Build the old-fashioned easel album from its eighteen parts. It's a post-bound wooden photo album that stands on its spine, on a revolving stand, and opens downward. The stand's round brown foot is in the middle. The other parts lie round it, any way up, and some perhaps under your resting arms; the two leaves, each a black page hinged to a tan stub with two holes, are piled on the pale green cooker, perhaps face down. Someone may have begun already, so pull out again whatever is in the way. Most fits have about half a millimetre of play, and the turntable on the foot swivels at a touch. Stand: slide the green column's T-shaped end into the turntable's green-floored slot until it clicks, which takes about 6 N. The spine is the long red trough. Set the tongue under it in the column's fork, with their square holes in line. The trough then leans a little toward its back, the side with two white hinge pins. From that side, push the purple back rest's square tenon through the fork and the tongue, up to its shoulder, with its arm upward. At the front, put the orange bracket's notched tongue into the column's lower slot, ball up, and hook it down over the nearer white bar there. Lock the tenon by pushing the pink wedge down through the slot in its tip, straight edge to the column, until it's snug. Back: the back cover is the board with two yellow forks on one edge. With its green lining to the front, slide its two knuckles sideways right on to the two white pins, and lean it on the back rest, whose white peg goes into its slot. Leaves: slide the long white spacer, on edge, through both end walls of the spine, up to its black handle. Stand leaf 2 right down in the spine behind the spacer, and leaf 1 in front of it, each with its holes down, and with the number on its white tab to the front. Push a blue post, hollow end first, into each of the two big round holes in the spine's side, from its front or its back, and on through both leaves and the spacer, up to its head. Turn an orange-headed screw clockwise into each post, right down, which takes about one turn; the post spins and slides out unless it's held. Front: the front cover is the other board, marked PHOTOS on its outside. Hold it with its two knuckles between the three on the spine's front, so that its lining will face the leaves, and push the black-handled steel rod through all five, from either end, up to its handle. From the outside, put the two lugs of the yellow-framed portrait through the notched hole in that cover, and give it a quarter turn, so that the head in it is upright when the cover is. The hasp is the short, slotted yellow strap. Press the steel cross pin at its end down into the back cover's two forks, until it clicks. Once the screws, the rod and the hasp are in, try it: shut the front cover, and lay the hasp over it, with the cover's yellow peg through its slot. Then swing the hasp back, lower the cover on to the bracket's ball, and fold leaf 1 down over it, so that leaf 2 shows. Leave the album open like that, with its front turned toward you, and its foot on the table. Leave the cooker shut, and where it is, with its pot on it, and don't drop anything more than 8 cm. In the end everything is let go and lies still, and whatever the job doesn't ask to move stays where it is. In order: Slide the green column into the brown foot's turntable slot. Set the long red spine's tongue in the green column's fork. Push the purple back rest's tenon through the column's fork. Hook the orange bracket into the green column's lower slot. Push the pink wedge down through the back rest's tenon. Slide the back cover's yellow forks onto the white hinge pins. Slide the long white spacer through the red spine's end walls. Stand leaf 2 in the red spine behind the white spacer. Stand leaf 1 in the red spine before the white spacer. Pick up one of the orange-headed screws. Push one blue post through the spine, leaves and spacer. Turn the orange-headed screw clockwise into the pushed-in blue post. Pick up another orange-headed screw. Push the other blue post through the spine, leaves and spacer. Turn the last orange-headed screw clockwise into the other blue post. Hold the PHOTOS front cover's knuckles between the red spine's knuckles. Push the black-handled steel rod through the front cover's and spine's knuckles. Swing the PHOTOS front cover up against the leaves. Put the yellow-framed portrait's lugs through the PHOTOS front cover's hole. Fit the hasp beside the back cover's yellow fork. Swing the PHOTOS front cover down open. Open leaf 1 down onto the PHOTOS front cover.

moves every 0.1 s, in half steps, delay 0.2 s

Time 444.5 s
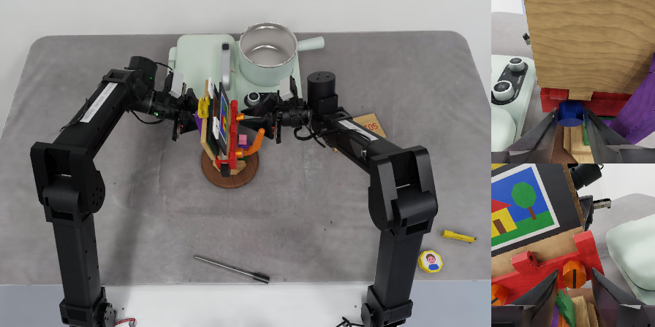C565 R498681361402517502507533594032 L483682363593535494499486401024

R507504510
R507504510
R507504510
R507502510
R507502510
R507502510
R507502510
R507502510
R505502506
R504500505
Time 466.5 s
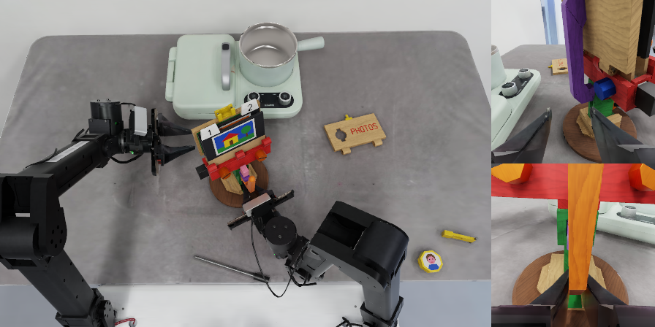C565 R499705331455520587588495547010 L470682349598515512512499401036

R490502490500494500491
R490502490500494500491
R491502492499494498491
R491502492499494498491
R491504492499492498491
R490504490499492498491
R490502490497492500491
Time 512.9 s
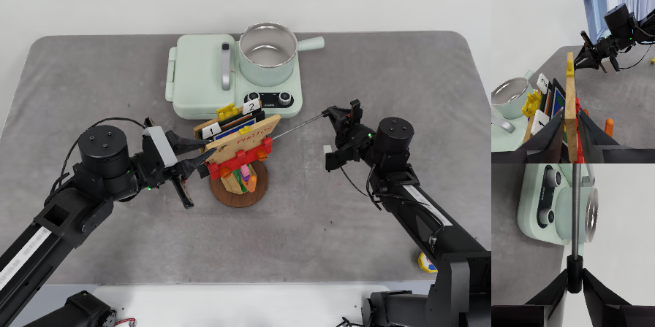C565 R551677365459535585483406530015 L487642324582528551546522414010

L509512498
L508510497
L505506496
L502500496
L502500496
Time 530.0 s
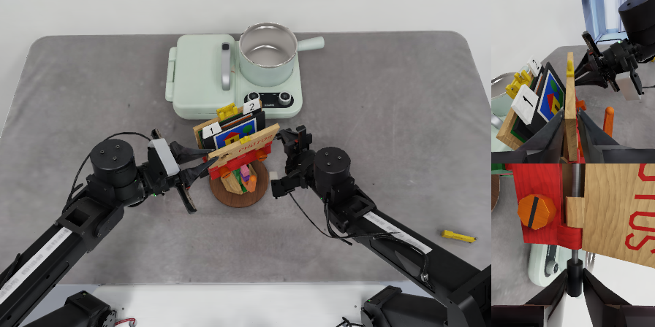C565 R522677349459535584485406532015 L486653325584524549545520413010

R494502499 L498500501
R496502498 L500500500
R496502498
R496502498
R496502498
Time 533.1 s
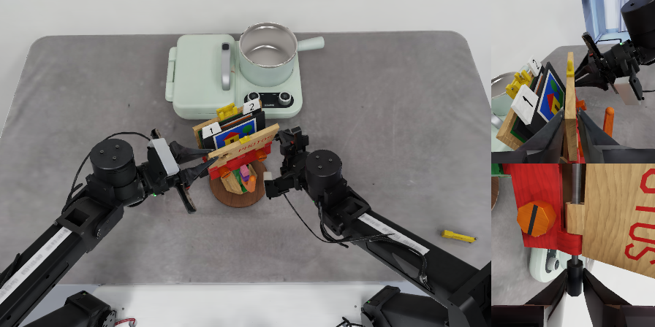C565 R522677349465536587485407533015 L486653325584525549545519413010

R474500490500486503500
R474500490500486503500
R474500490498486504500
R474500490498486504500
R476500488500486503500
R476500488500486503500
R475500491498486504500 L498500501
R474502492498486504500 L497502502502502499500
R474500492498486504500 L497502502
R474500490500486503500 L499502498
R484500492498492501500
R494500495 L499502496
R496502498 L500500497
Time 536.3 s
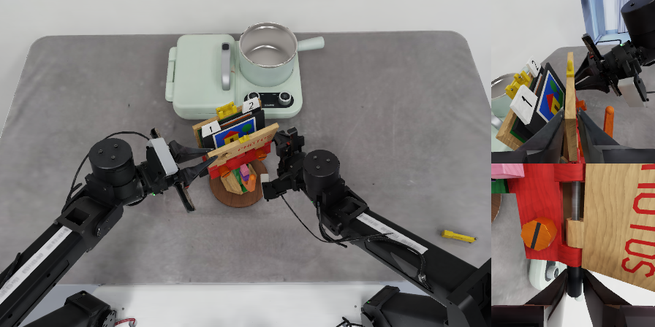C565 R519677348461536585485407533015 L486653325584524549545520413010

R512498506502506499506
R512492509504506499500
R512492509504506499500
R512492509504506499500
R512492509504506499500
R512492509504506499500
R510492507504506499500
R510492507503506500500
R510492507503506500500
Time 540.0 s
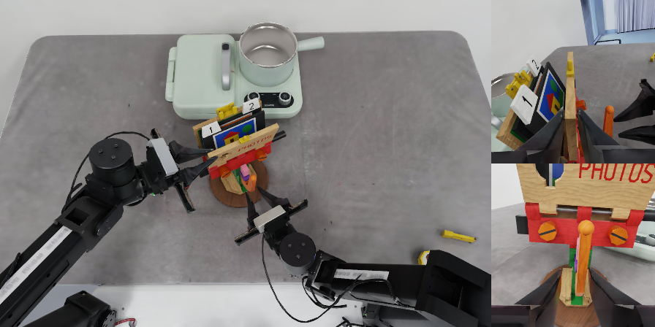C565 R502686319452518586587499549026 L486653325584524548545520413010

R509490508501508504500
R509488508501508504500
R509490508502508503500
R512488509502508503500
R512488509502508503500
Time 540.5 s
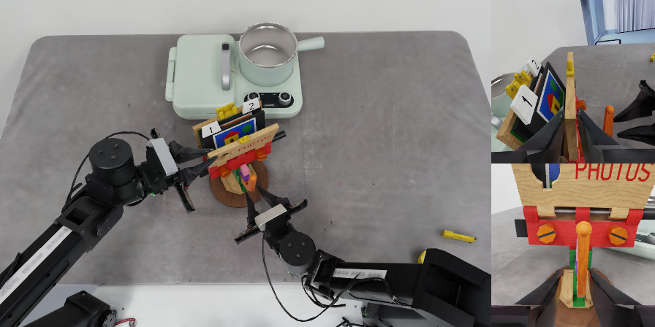C565 R502686319452518586587500549026 L486653325584524548545520413010

R512488509502508503500
R509490508502508503500
R509490508502508503500
R512490509502508503500
R512488509502508503500
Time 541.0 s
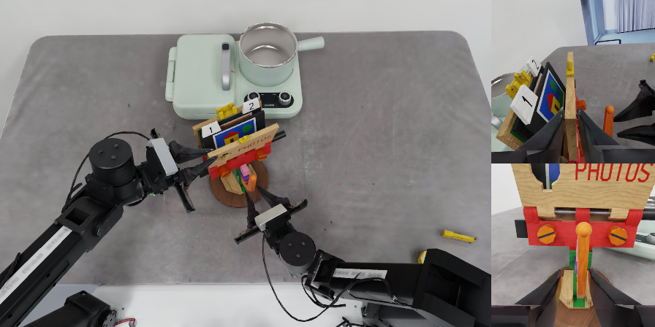C565 R502686319452518586587500549026 L486653325584524548545520413010

R512488509502508503500
R512488509502508503500 L508506484521500511490
R510490507502508503500 L515510471543500523490
R509490508502508503500 L519518463558500529491
R508492507502506503500 L518524464563500532491
R508492507502506503500 L517530467564500534491
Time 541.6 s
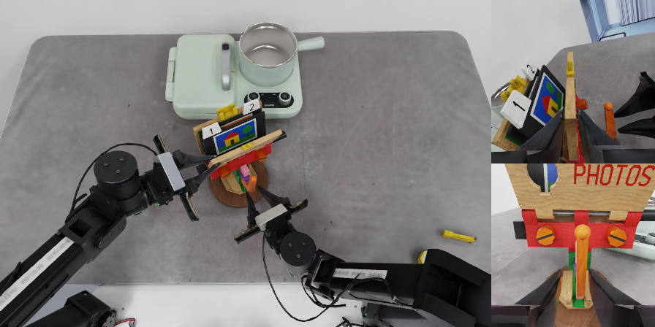C565 R503686319452517586588500548026 L488655320581522554542543420010

R508492507502506503500 L517534469564500534491
R508492507 L513536475566500533491
R508492507 L512538476567500534491
R508494507 L509536483559500531491
R506494505 L506532488550500525491
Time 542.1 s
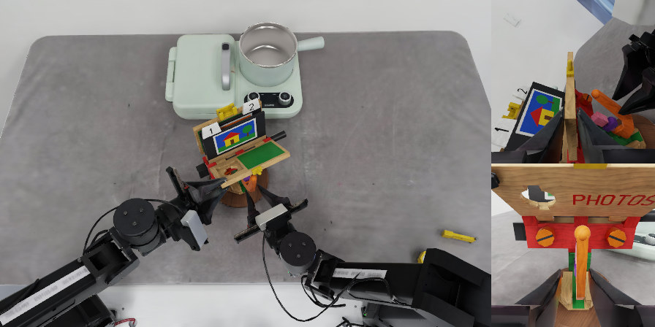C565 R503685319452517586588501548026 L492664312577512562524585454010

R506494505 L502518493529500515491
R509492505 L501506494512500506491
R509492505
R509494505
R508494507
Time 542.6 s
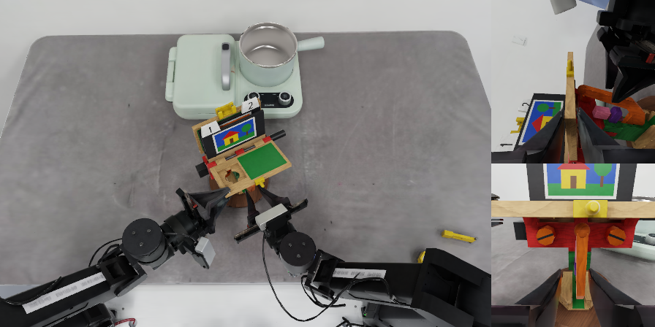C565 R503685319452516586588501548026 L493668311576507564514595473010

R508494507
R508494507
R508494507
R506494505
R506492505
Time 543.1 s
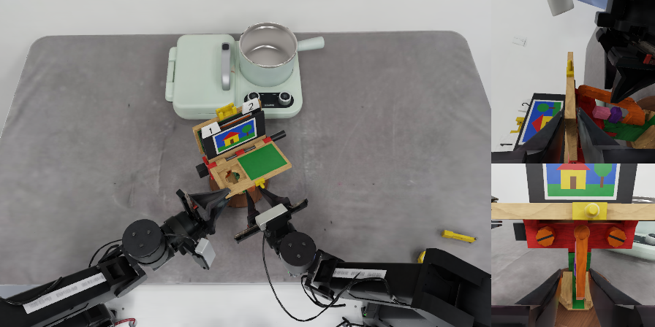C565 R503686319452517586588501548026 L493669311576507564514595473010

R509492505
R509492505
R508494507
R508494507
R508494507
R509494505
R508492507
R506494505 L500500500500500500521
R506494505 L500500500500500500521
R508492507 L500502500498500501515
R509492505 L502510499
R509494505 L502510499
R508494507 L502508499
R508494507 L502508499
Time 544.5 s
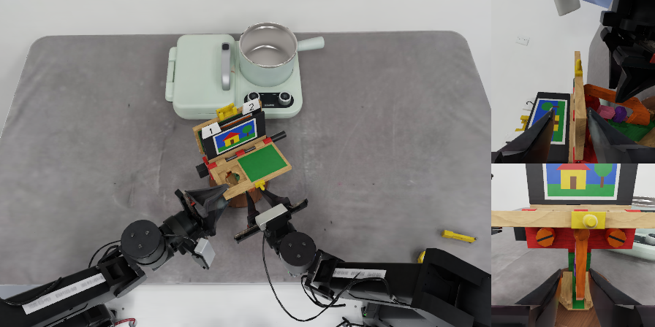C565 R503685319452517586588501548026 L493667311576505565515596475029

R508494507 L502508499
R506494505 L502508499
R506494505 L502508499
R506494505 L502508499
R505494504 L502508499
R505494504 L502508499
R505494504 L502508499
R505494504 L502508499
R505494504 L502506499
R505494504 L502504499
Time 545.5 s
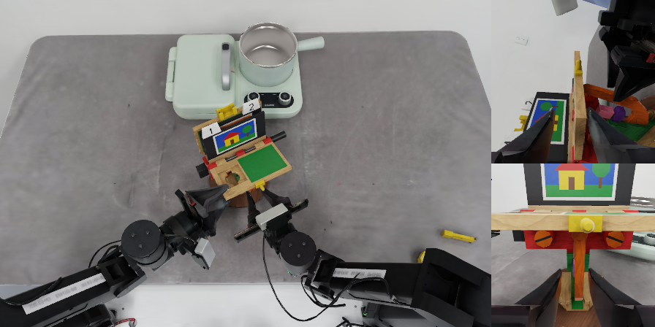C565 R503685319453516587588501547026 L493668311576506565515596474029

R505496504
R504498502
hold
hold
hold
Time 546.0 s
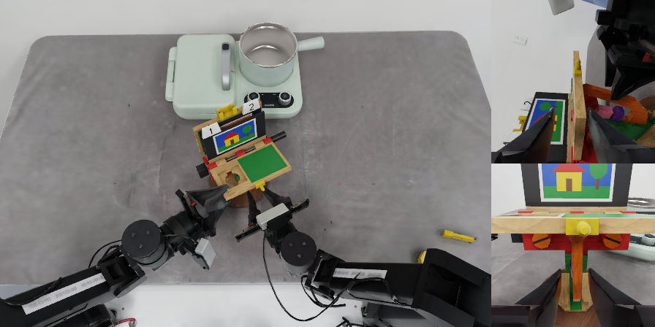C565 R503685320454516587589501546026 L493668311576506565514596474029

hold
hold
hold
hold
R505484484508500501500 L487496487500502500540
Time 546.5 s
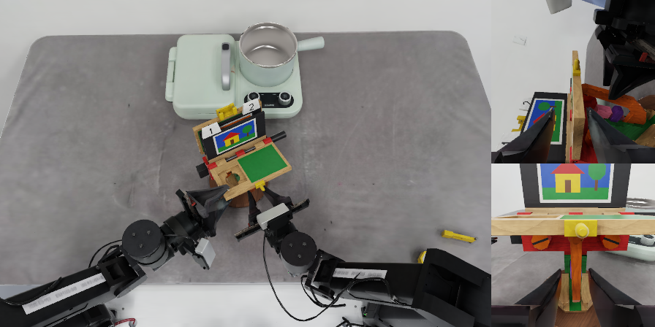C565 R503685320454515588589501546026 L493668311576507565514595474029

R510466470515500503500 L475494477500502500540
R521446451523500507500 L458494462498500501540
R532440443529502511500 L447500455498500504527
R534448446526502510500 L457514477476494488514
R535456453520502510500 L472530504454488473500
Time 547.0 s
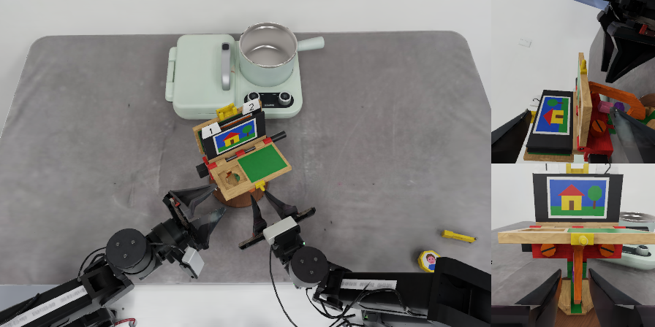C565 R507677311453502589589500547026 L486664304577504564516596475087

R530472464512502506500 L480536520440482458500
R524482472508500504500 L482530526435478449500
R512492486 L484528528436476443500
R504498495 L484524528436476440500
L484524525441476442500
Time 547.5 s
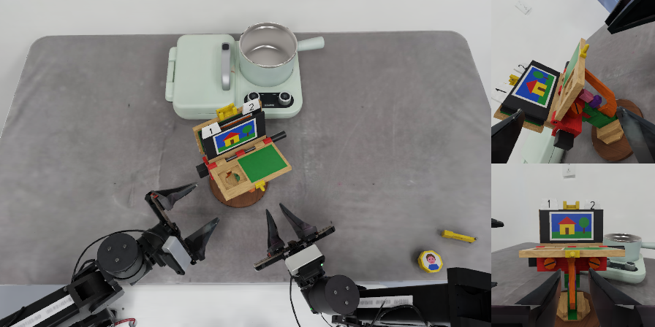C565 R513670304455490589589501546026 L481670307571511570547567442090

L485522524443476443500
L486520521454478450500
L486516518461480456500
L488512514472486466500
L489508511478488474500
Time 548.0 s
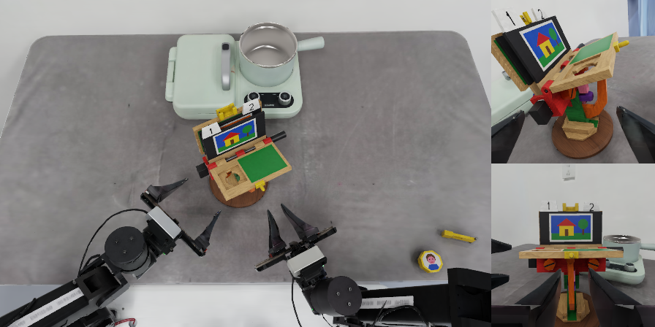C565 R513670303455490589589501546026 L479675313564514576575514435090

L494504505488494484500
L497502502495496494500
hold
hold
hold
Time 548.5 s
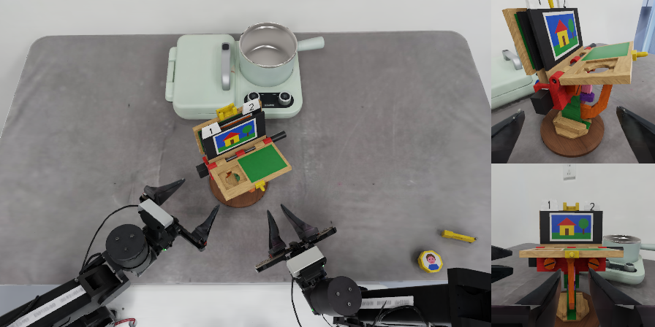C565 R513670303455490589589500546026 L477676314561515577579498438090

hold
hold
hold
hold
hold
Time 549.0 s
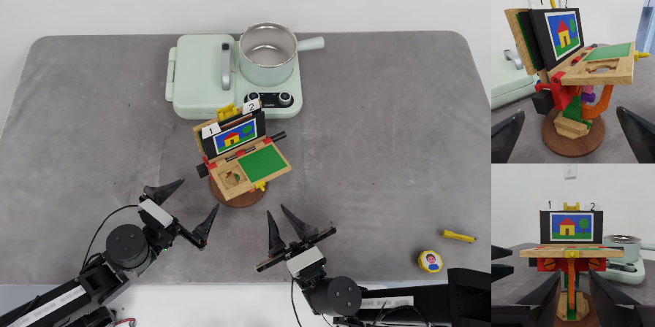C565 R513670303454490588589500546026 L477676314561515578579498439090

R491498515500500500492
R483494531500500500492
R485494524
R487496520
R487498523
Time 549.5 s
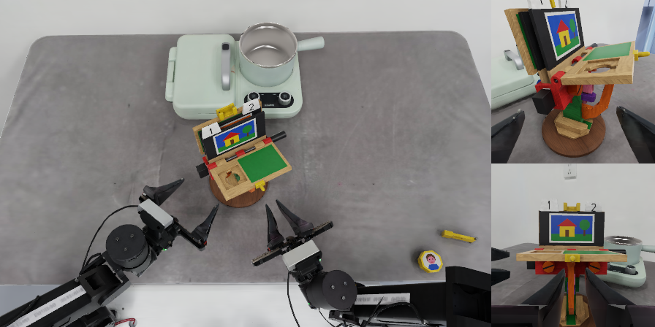C565 R511670307454490588589499546019 L477676314561515578579499439090

R487496523
R489496519
R493496513
R493496513
R493496513
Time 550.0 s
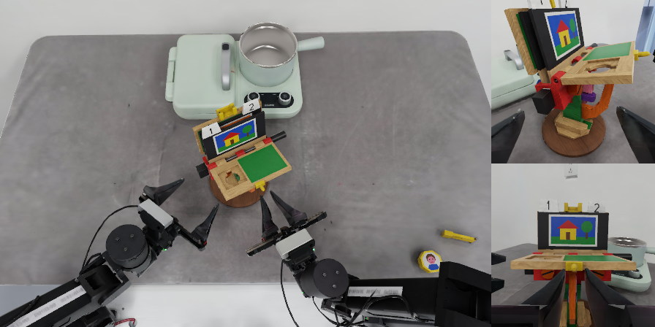C565 R509670311454491588589499546019 L477676314561515578579499439090

R492498516
R494498515
R496498508
R498496504
R500498503
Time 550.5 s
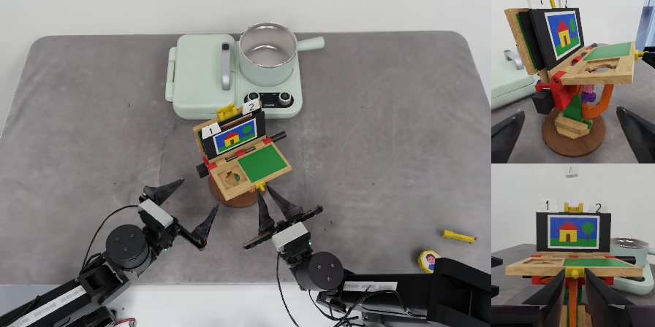C565 R507669314454491588589499546019 L477676314561515578579499439090

hold
R500498503
R500496503
R500496503
R501496502
R501496502
R502496503
R502498503
hold
R500498503501500502481
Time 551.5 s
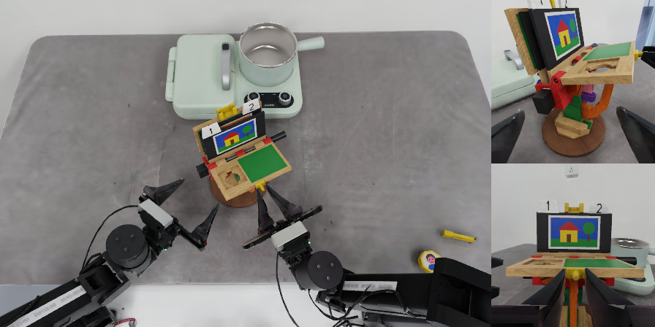C565 R507669314454491588589499546019 L477676314561515578579499439090

R500498503501500502481
R501498502500502503493
R501498502500500503494
R502498503501502502494
hold
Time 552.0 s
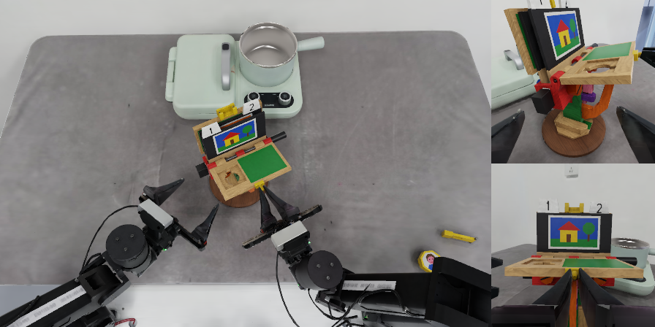C565 R507669314454491588589499546007 L477676314561515578579499439090

hold
hold
hold
hold
hold
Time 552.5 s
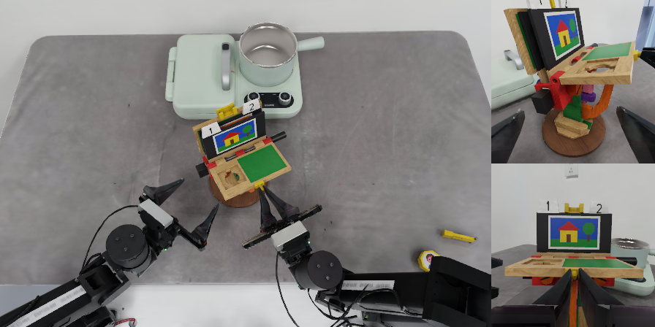C565 R507669314454490588589499546007 L477676314561515578579499439090

hold
R500488503493500498507
R496480505488500494500
R493474510481500492500
R491474512477498490500
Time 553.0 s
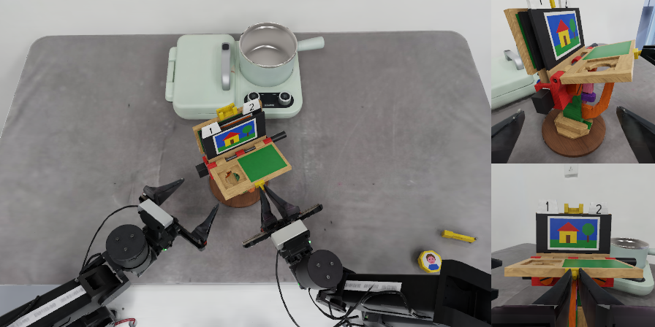C565 R507667314454493589589499546007 L477676314561515578579499439090

R489470516472498486500
R487470520471498485500
R484468525467498483500
R483468531464498482500
R480470536461498482500
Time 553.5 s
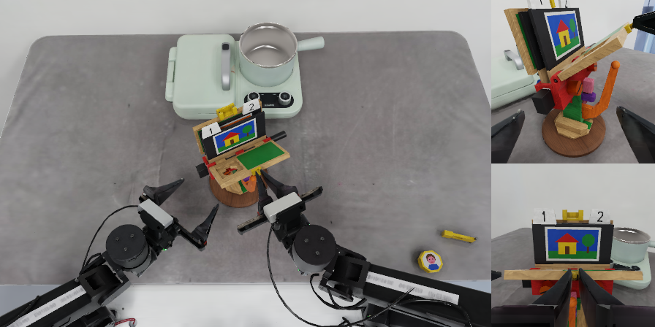C565 R504658319455516588589499546007 L477676314561515578579499439090

R478474540460498480500
R476480541460498480500
R476486544461498482500
R477492543462500484500
R479496539466500486500
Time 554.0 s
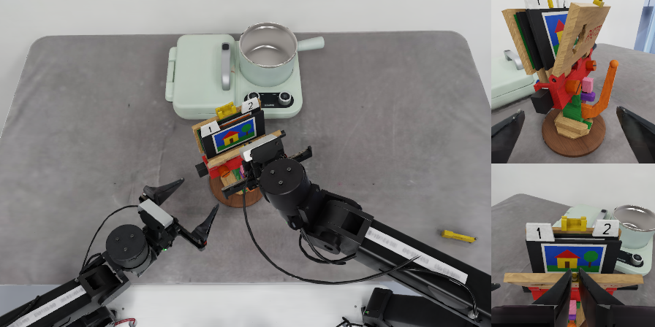C565 R499650330460549577588499547007 L477676314561515578579499439090

R487500525474500490500
R487504520480500490500
R490504520482500493500
R491506517485500494500
R491506515486500495500
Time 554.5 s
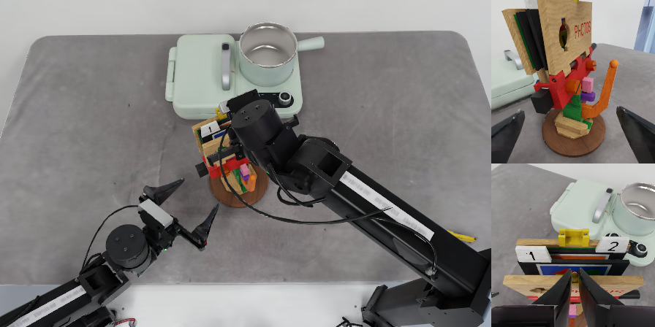C565 R495650338465567566589500546007 L477676314561515578579499439090

R494504512488500494500
R493504510489500496500
R493506510489500496500
R493506510489500496500
R493504508493500498500
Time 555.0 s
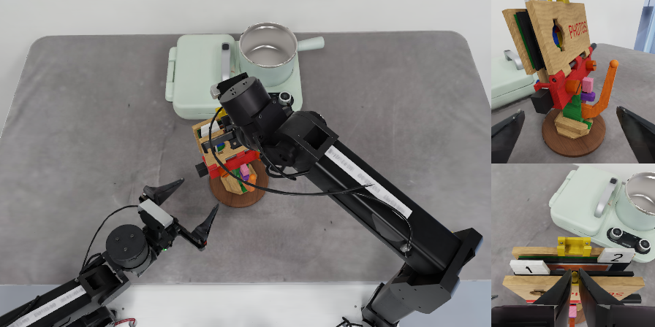C565 R493650341468574559588501547007 L477676314561515578579499439090

R497504502
hold
hold
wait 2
R500502500500500500520
R500500500500500500520
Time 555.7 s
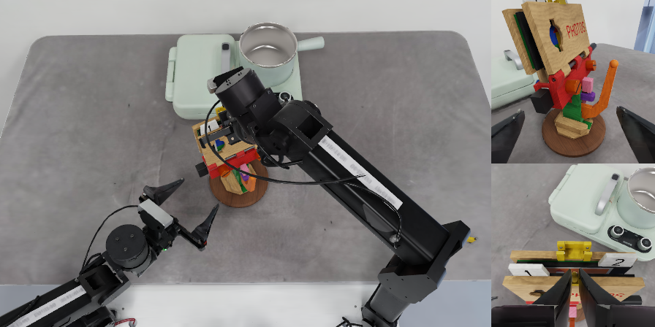C565 R493651342469576557588501547011 L477676314561515578579499439090

R500500500500500500512
hold
hold
hold
hold
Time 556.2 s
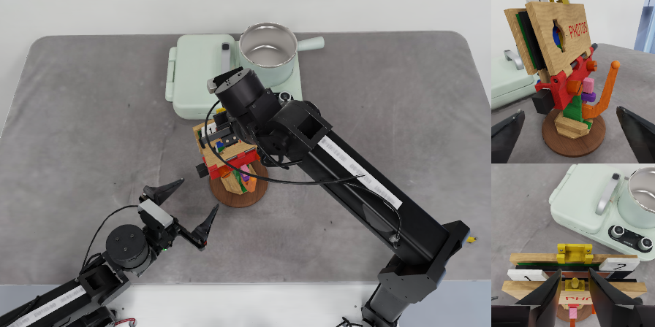C565 R493651342469576557588501547026 L477676314561515578579499439090

R503482498500500500514
R504464495500500500514
R525448480497504500508
R547444466495508496500
R587482491491522495500
R617520524489534496500
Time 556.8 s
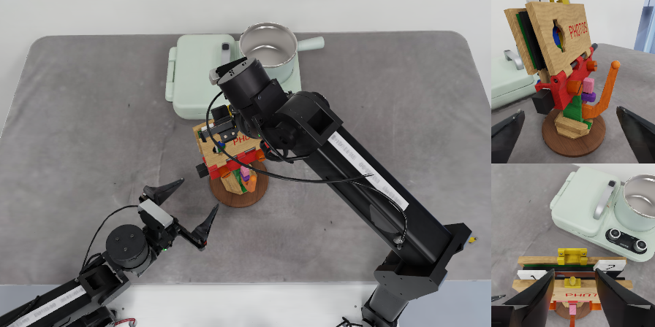C565 R496641340469576557589502545040 L477676314561515578579499439090

R632542537488544497500
R627542531487542500500
R626538519490542503500
R627540511490542503500
R624540501490542503500
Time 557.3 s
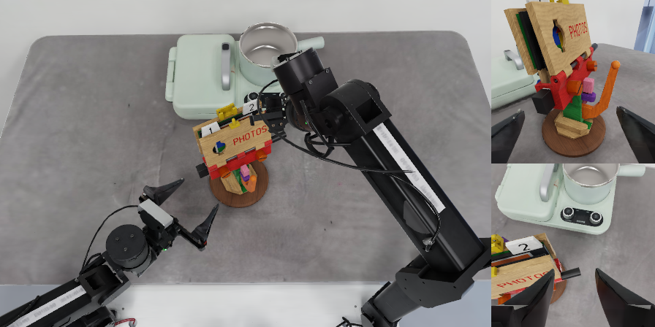C565 R526649347489582556599504514040 L477676314561515578579499439090

R622542492490542503500
R622544482491544505500
R620546473491546505500
R618548463491546505500
R614548455491546505500
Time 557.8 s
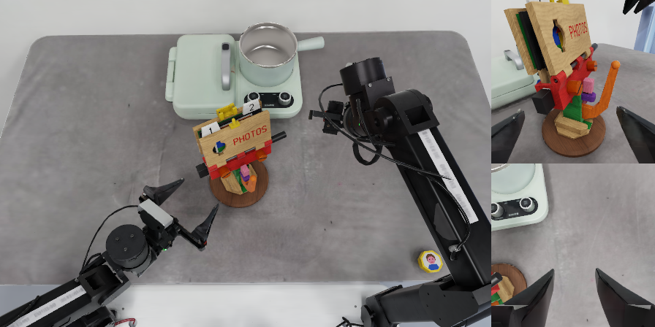C565 R557661345507587548597505477040 L477676314561515578579499439090

R609550444491546505500
R602552436492546506500
R595554427492548506500
R590556421492548506500
R579558412492550506500
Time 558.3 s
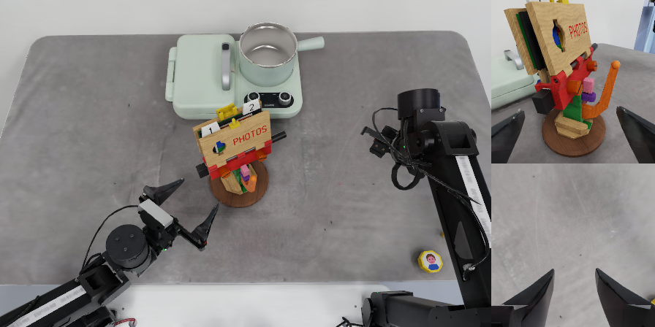C565 R583674331520592535580505440040 L477676314561515578579499439090

R572560407492550506500
R562560400493550508500
R554562396493552508500
R538560398495550506500
R528560402495548506500
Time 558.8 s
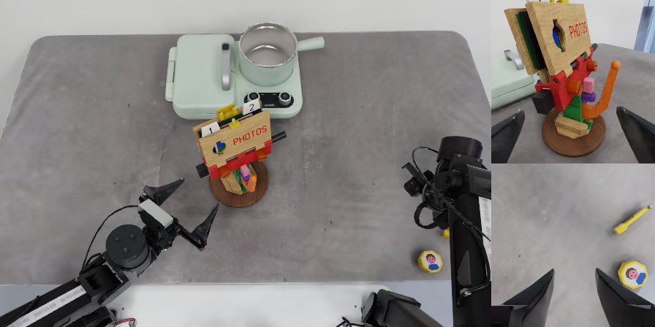C565 R601690308526595517548503412040 L477676314561515578579499439090

R517550417496540505500
R511542429495534504500
R503530448497526502500
R501524459497520502500
R500512477498510501500
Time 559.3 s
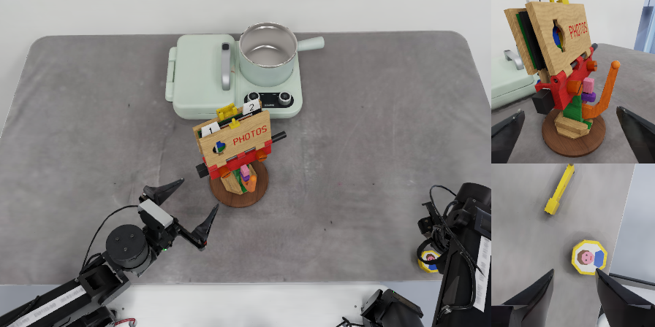C565 R605702289525597505517501402040 L477676314561515578579499439090

R500502490
hold
R499498496
R498498497
R498498497
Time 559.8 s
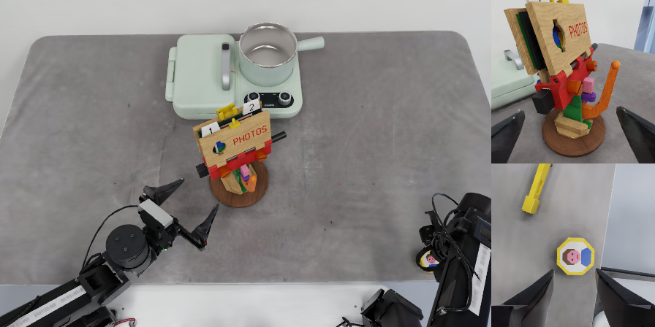C565 R606704287525597504513501401040 L477676314561515578579499439090

R499500496
R499500496
R499500496
R498500497
R498500497
R499500496
R499500496
R498500497500500500529
R498500497500500500529
R498500497500500500516
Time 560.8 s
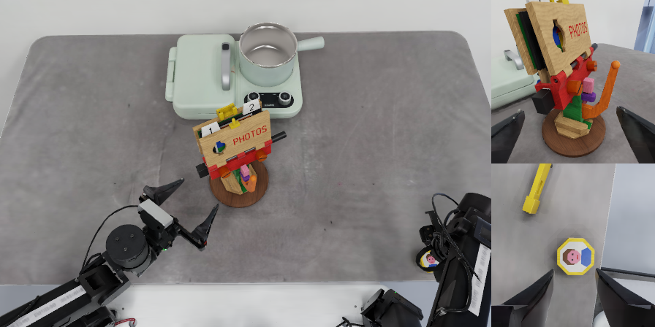C565 R606704287525597504513501401053 L477676314561515578579499439090

R499500496
hold
hold
hold
hold
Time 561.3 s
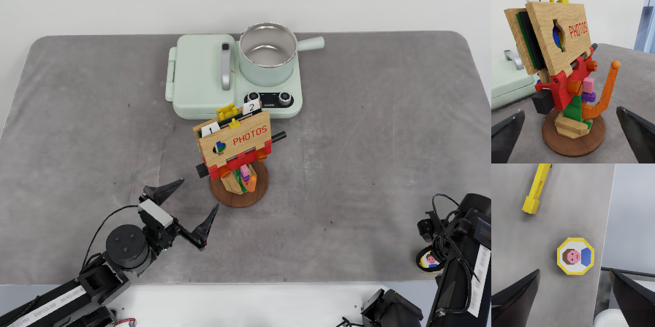C565 R606704287525597504512501401069 L477676314561515578579499439090

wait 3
R504518499
R509532498497502500500
R510524503
R512518506
R511522504
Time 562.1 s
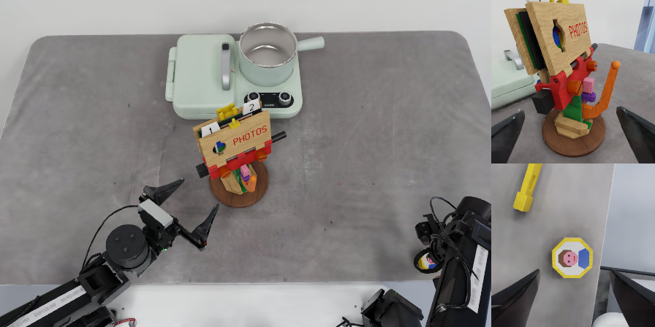C565 R606708286524597503512500401069 L477676314561515578579499439090

R510522503
R510518503
R508512504
R508512504
R508512504
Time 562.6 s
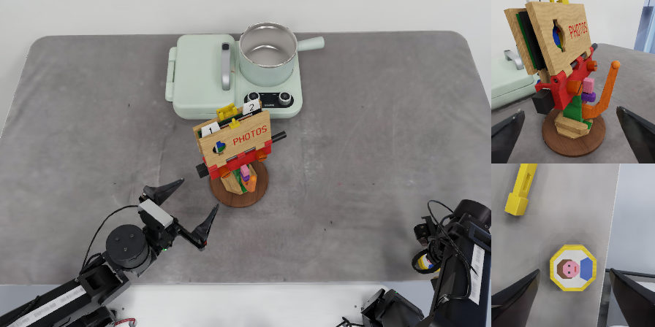C565 R608713286524597503512500401069 L477676314561515578579499439090

R507514502
R505512504
R504508505
R502502503
hold
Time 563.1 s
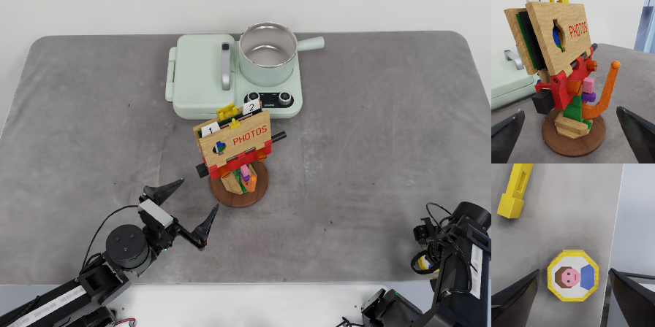C565 R609715286525597503512500401069 L477676314561515578579499439090

hold
R501500502500500500460
R501500502500500500460
R501500502500500500460
R501500502500500500460
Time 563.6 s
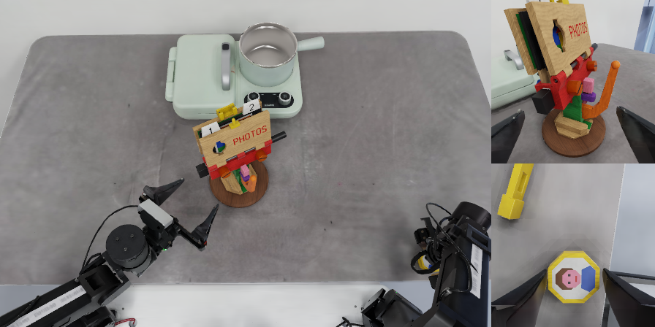C565 R609715286525597503512500401048 L477676314561515578579499439090

R501500502500500500460
R501500502500500500460
hold
hold
hold
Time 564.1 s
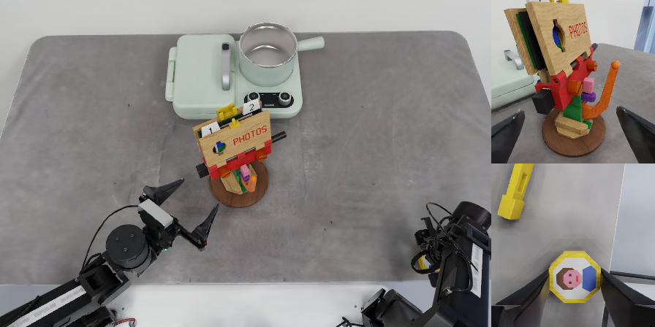C565 R609715286525597502512499401048 L477676314561515578579499439090

hold
R500474503 L506492508501508494500
R500448503 L511484514501514492500
R499436541505480491490 L514466522503526485500
R494444578508458481490 L515452529507532480500
R484444603514446472490 L507448525510540480500
R479440614517442467490 L496448521513542480500
R464434614520442467490 L487456513513540485500
